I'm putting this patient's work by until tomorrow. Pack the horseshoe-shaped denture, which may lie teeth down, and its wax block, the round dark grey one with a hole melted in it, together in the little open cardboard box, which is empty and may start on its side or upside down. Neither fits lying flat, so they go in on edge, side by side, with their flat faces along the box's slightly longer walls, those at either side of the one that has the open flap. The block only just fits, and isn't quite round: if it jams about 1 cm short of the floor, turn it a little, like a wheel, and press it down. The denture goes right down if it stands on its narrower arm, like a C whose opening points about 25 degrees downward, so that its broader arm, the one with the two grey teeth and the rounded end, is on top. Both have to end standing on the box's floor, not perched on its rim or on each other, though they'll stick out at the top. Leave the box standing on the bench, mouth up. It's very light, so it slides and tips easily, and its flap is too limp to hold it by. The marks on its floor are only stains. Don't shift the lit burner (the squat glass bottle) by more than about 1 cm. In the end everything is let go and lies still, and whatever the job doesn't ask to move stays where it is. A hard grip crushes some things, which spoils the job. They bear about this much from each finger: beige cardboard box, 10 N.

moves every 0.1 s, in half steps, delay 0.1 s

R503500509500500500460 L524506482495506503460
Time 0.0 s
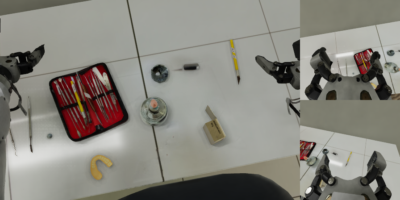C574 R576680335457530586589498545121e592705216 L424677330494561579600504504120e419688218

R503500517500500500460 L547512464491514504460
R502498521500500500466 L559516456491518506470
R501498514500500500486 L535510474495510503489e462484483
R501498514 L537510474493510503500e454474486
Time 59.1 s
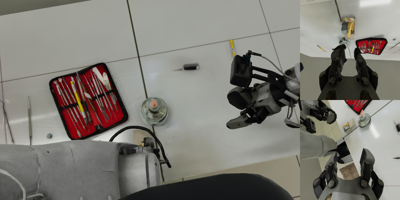C574 R547694295429568480522549585072e638643244 L496707276505595531401508492024e441588248

hold
hold
hold
hold
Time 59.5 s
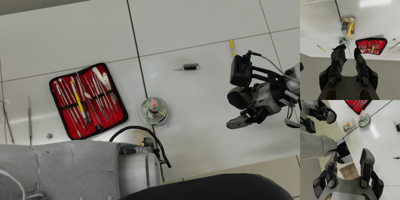C574 R547694295429568480522549585072e638643244 L496707276505595531401508492024e441588248

hold
hold
hold
hold
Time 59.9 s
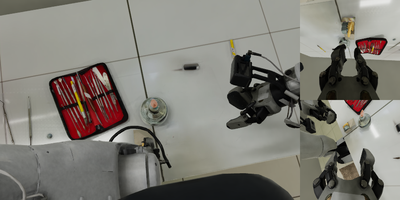C574 R547694295429568480522549585072e638643244 L496707276505595531401508492024e441588248

done
